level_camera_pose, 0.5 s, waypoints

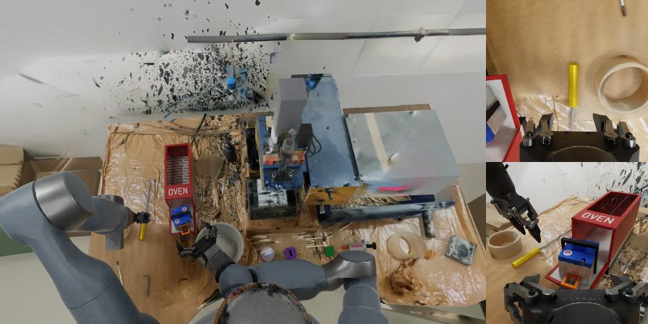R -180 1096 317, -57 50 65, 76 3 64, 103. L -363 1122 372, -1 95 31, -100 -1 0, 60. Camera 1187, 0 88 47, 100 -1 0
R455774329443550565576503564103 L409781343499595531400499500060

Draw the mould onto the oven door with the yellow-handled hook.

R455776329444551565576502565103 L409781343500595531400500500060
